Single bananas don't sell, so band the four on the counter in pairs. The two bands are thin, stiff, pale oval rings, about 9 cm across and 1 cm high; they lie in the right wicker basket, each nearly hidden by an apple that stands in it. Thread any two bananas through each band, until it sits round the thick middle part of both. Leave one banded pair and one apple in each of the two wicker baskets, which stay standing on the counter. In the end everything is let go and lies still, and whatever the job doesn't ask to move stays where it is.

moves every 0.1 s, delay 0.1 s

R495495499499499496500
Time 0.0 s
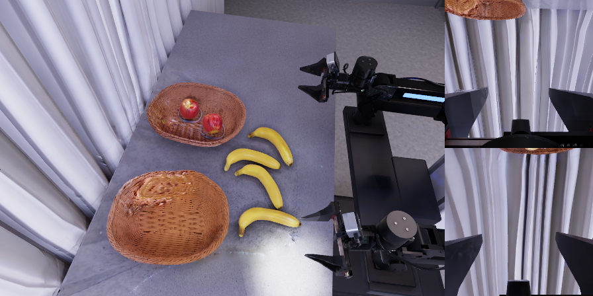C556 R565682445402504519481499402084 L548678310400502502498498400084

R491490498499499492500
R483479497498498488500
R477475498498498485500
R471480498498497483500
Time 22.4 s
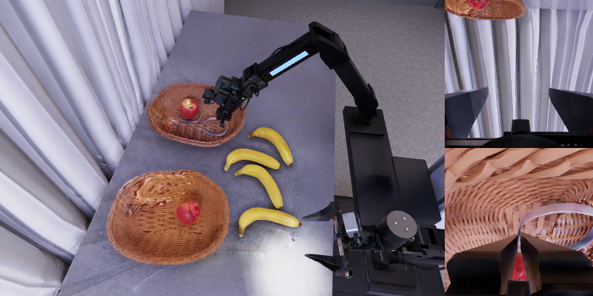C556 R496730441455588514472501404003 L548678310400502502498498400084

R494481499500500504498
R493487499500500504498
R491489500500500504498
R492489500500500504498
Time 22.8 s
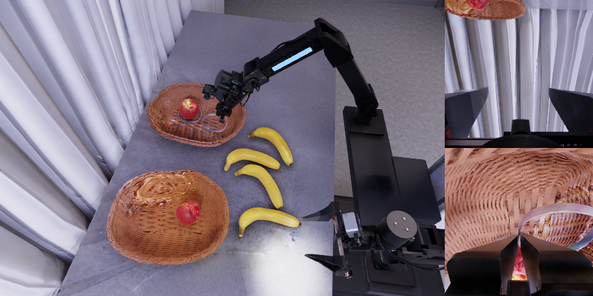C556 R496726441455588514472501404003 L548678310400502502498498400084

R491489499500500505498
R491490499500500505498
R492491500500500504498
R495494500
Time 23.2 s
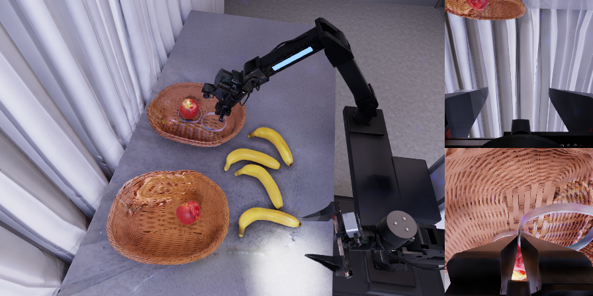C556 R495725441453587514472500404003 L548678310400502502498498400084

R497496500
R498498500
hold
hold
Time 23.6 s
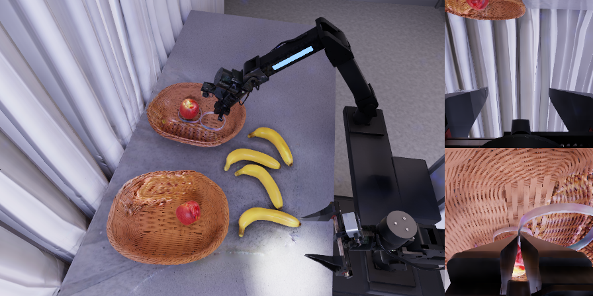C556 R494724441452586514472500404003 L548678310400502502498498400084

hold
R501496496501498503498 L498497506501503499460
R502493493501495506498 L496494511501506497460
R502487488501491511498 L493486521502511496470
R502484484501488514498 L491482528503514495489
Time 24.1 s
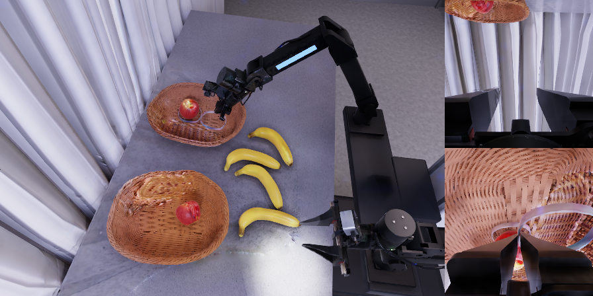C556 R495721440447584513475499403003 L546677312400506507493499400046

R501481481502486516498 L490481533504516494500
R500480480502485517498 L489482533504516494500
R501480480502485517498 L487485534504517494500
R501479480501485517498 L486486535504517493500
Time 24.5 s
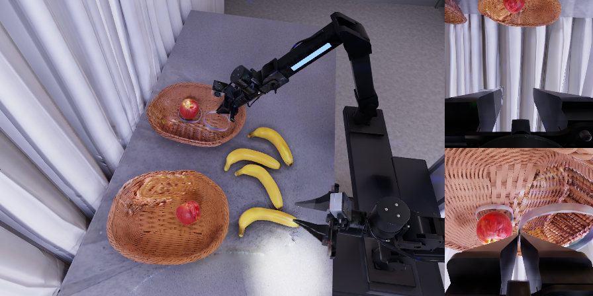C556 R496716435432573507488498401003 L543672322404513524476504403039

R501479480501486517498 L485488537504516493500
R502479480501486517498 L484490537504516493500
R501486486500490511498 L490494523503510496500
R501486486499490511498 L490496524503510496500
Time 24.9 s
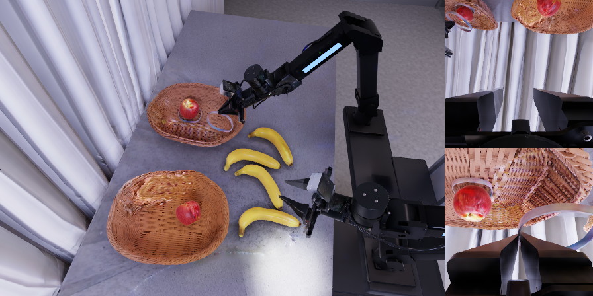C556 R497708429418558495504498400003 L537668336413522544457512410039

R503485484499489513498 L486499530503512493500
R502488486499490510498 L490499524503510495500
R502485487499490511498 L491503524503510495500
R504484485498489512498 L488506530503511494500
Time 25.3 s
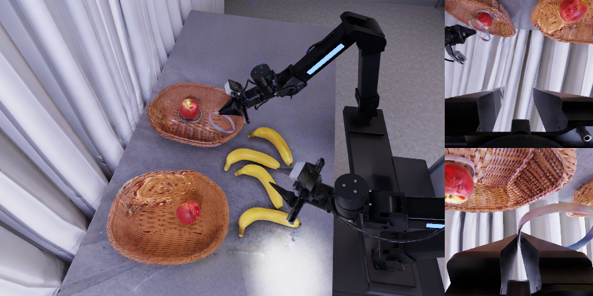C556 R498703424412545484517498401003 L532669346422527557447520418039

R504487487498491510498 L490505526503510495500
R503486486498491511498 L490507526503510495500
R504485485497489512498 L488508531504511494500
R504487486497490510498 L490509527503510494500
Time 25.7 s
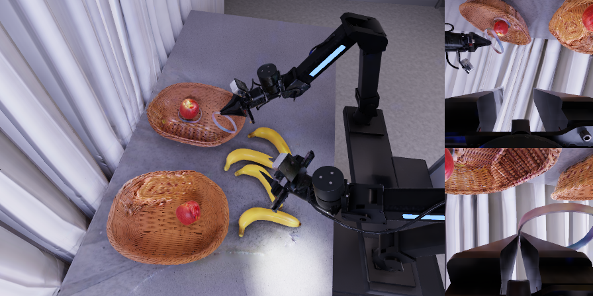C556 R499698419409532473528497404003 L528673356433532567439527426039

R505487487497490510498 L490509527503510494500
R506487485497489511498 L488510531503511494500
R505490487497490510498 L491509527503510495500
R505489487497490510498 L491510527503510494500
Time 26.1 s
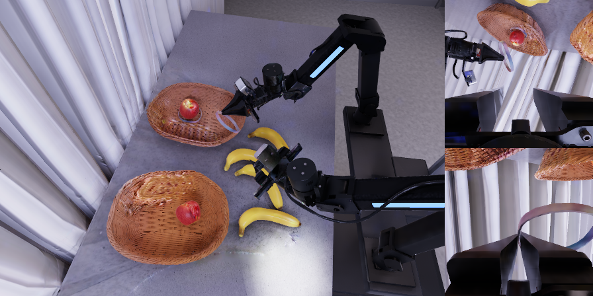C556 R500692414410517461539498408003 L524677366446535576433536435039

R506488486496490510498 L488511531503511493500
R506489487496491509498 L491511526503510494500
R505492489497492507498 L492511527503509494500
R505495491498494505498 L490511529503509494500
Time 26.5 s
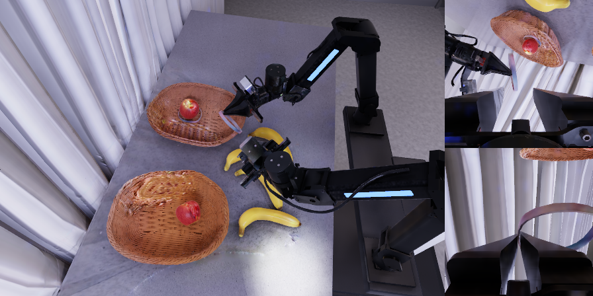C556 R501687410413504451549500413003 L519681376458537583429544445039

R504497493498495504498 L491511527502508495500
R503500496499497502498 L493510522501505497500
R503503497 L495509519501503498500
R502504498 L495508516
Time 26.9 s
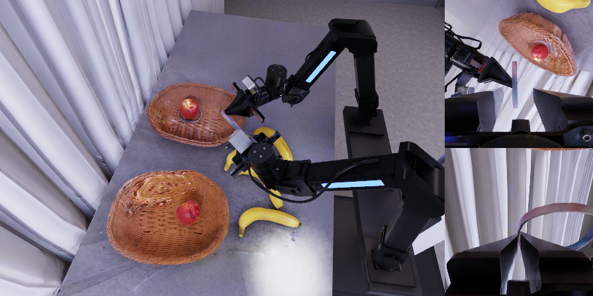C556 R502685408415499448552501415003 L516685386467537587427549452039

R502504498 L495506513
R502504498 L496505509
R502504498 L496505507
R502503499 L496505507
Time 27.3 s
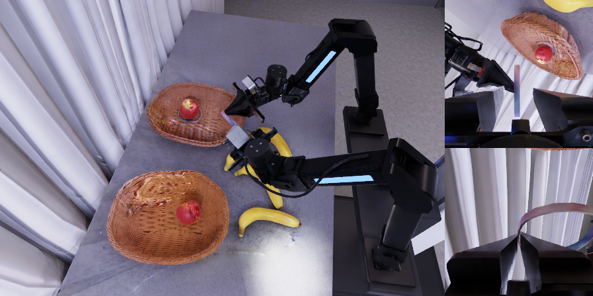C556 R502685408415499448552501415003 L515686390469536588427550454039

R501503499 L496505508
L496506508
L496506508
L496505506
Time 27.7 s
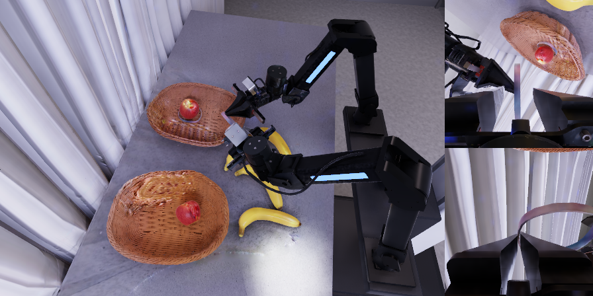C556 R502686408415499447553501415003 L514687393469536588427550454039

L497503504
L498503501
L499503501500500500460
L499504501500500500460
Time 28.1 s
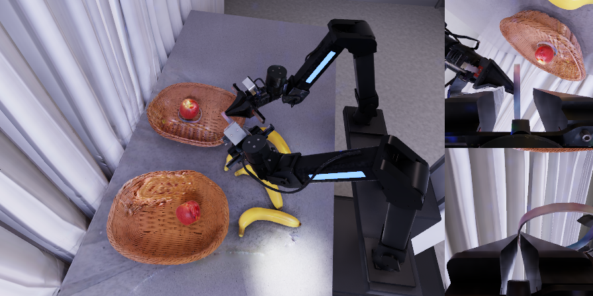C556 R502686408415499447553501415003 L514688394469536588427550454031

L499504501500500500476
L498504500499500500492
L498503499499499500492
L499503499499499500492
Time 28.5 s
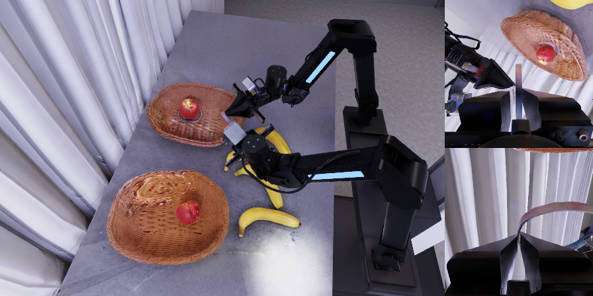C556 R502686408415500447553501415003 L514688394470535588426550455008

L499503499
L499502499
L499502499
L499502499
L499502499
L499502499
L499502499
L499501499
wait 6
R500499500500499500526
R500499500500499500526
R500500501500500500517 L502498501
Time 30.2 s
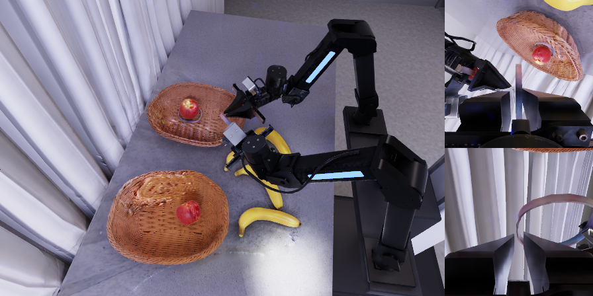C556 R503685408416499446554501416017 L512690393466538586428549450008

R499503504 L506492505503505500492
R498503504 L505492505503505500492
R499503503 L503493504502503501492
R499503502 L501496502
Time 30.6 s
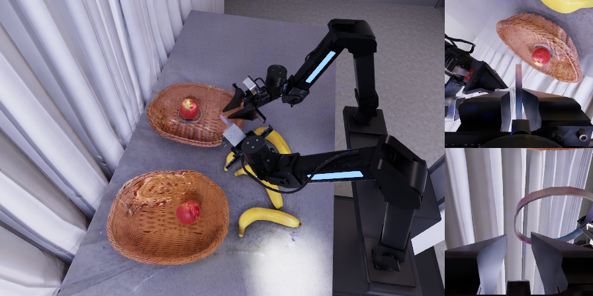C556 R503685407416498445555502416027 L513689393468538587428550452008

R507503507 L500498501
R515502511 L500498501
R526501513501497499500 L502500498500503502492
R533500512503492499500 L504502495499506504492
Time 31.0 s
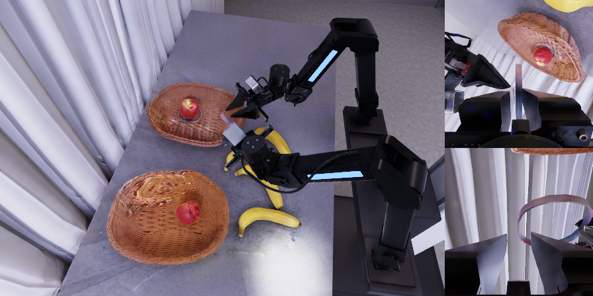C556 R506687411415501447553500415027 L513689394469537588427550453008

R526502502505487497500 L507506490498510507492
R518506492506483495500 L510510487496513509492
R515509487507481494500 L513513486495515510492
R515509488507482494500 L514514486495516511492
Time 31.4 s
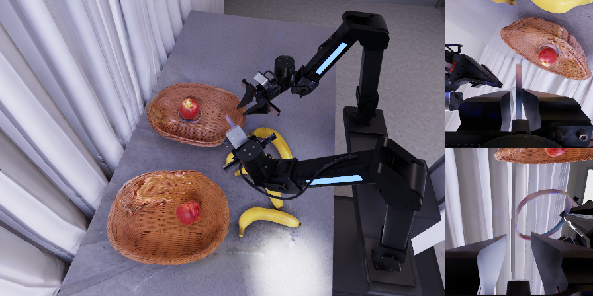C556 R515687411425508435566501425027 L515690390477536590417541462008

R515508489507482495513 L514514485496516511492
R515508489507482495513 L514514485496516511492
R516508490508481495507 L515514485496516511492
R517508490508481496500 L515514485496516511492
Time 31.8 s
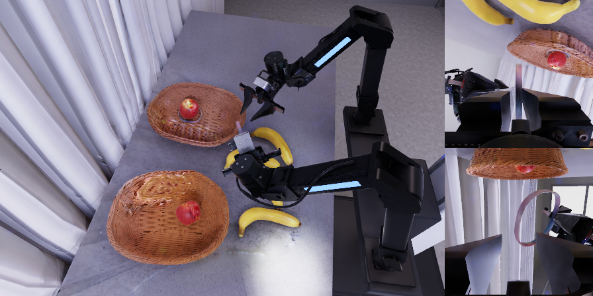C556 R519690408441519421580502441039 L520694384489538592406526478008

R518508489508481496500 L515513485497517511492
R518508489507482496500 L515513485498517510492
R518509489507482496500 L516513485498517510492
R519508489507481497500 L516513485498516510492
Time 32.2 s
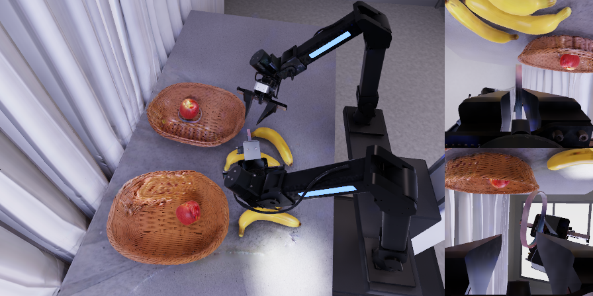C556 R524693405460531414591503459039 L523698379501541591401510497008

R519507487507481497500 L515510488499513507492
R519507486506481497500 L513508491500511505492
R514509482504487498500 L509504496501506502492
R509510482502492499500 L507502498501503499492
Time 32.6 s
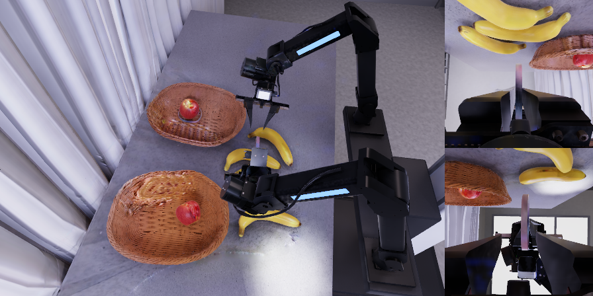C556 R529696400481541411598502480039 L527701375509543590401498511008

R503508483501496500500 L505501499501501497492
R501506487501497500500 L505500500500501497492
R500503492 L504500500500501497492
R500503493 L504501500500500496492
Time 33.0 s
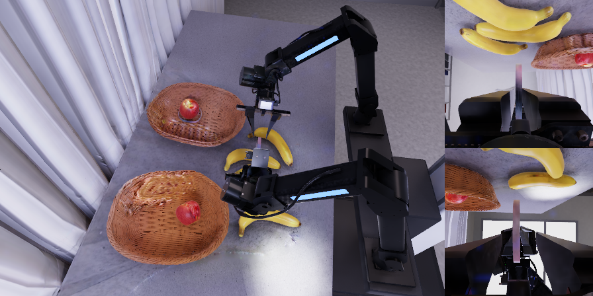C556 R530699395487543411599502487039 L527701375510543590401497513008

R499503493 L504501500501500497492
R499503492 L502501500
R500503492
R500503492
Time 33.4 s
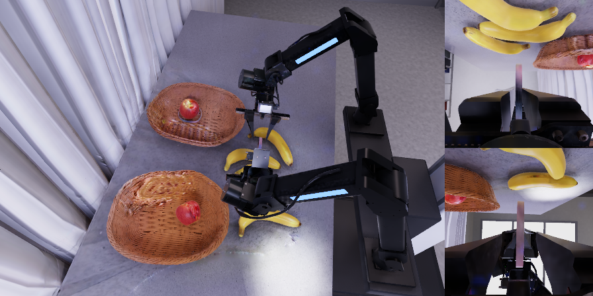C556 R530700392487544411599503487039 L528701375512542590401499513008

R500503493
R500501496
hold
R501500499499500499461
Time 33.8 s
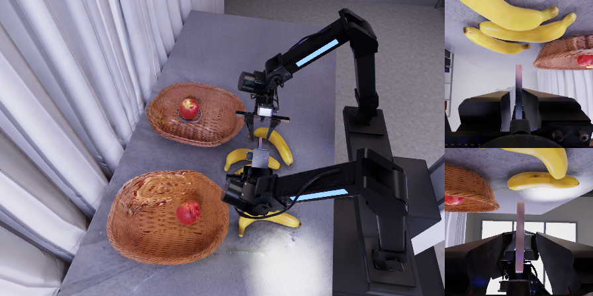C556 R529701390487544411599502487039 L528701375512542590401500513008

R501500499499500499461
R501500499499500499476
R501500500499500499492
R501500500499500500492
